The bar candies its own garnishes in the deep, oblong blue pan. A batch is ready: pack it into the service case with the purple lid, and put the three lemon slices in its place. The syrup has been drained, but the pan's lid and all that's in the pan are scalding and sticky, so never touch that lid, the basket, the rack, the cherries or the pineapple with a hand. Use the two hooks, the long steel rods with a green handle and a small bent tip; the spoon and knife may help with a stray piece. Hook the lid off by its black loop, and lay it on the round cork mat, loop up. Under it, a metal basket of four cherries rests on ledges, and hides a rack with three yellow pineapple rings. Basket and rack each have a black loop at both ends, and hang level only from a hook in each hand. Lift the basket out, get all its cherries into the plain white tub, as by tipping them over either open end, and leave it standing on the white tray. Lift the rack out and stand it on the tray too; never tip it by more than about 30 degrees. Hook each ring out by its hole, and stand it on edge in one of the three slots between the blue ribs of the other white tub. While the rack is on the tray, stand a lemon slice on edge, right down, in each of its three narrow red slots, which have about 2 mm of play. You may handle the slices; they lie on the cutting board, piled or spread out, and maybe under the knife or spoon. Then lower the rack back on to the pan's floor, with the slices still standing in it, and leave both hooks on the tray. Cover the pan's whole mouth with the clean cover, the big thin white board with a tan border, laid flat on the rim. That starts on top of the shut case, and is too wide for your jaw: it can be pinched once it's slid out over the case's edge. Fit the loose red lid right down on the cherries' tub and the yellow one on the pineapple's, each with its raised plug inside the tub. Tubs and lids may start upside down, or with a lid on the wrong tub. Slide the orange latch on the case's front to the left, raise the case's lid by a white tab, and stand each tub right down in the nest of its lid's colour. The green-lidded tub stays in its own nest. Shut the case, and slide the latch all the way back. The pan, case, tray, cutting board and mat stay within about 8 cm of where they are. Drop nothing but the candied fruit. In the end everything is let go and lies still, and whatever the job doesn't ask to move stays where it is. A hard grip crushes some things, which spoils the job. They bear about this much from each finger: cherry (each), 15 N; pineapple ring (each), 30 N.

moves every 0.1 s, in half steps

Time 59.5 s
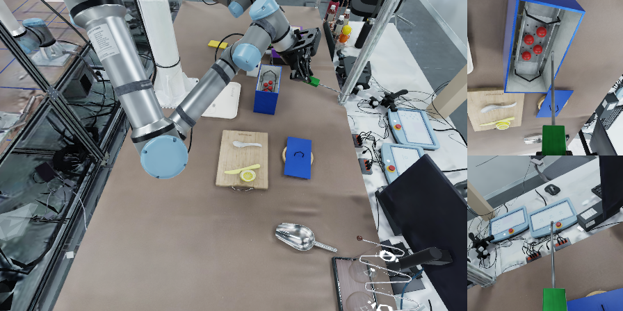C555 R570642433563577506466534412026 L543659532520566428598480509026

R495524573533518506490
R493530588539522507490
R488534600545526508490
R484538613552530512490
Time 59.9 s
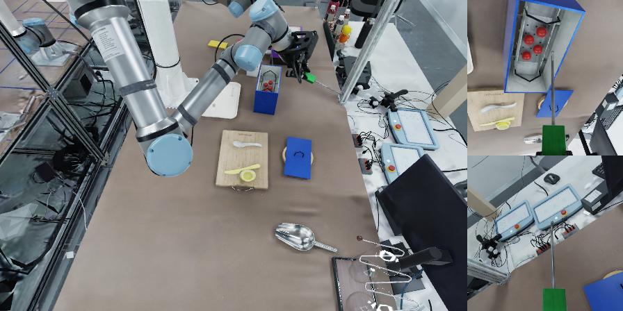C555 R569645443562577512458546422026 L543659532520566428598480509026

R479540624556532515490
R475542634559536519490
R469544641563538522490
R464546646564538526490
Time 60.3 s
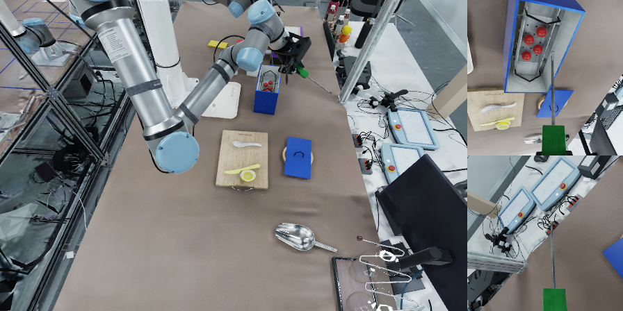C555 R566650458559577522444560442026 L543659532520566428598480509026

R458546648566540530490
R453546651567540534490
R448544650565542536490
R442542648564542540490
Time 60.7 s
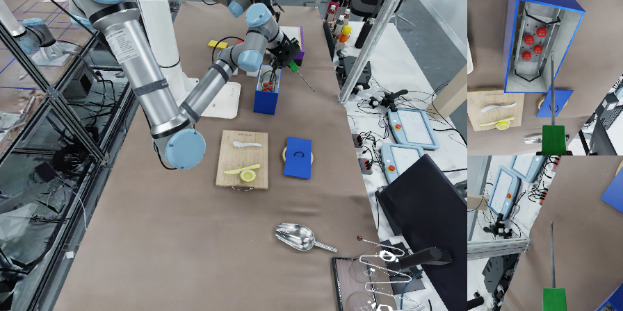C555 R560655476554577534428563471026 L543659532520566428598480509026

R440540645562540541490
R435538641560540543490
R434534635556538543490
R433532627552536544490
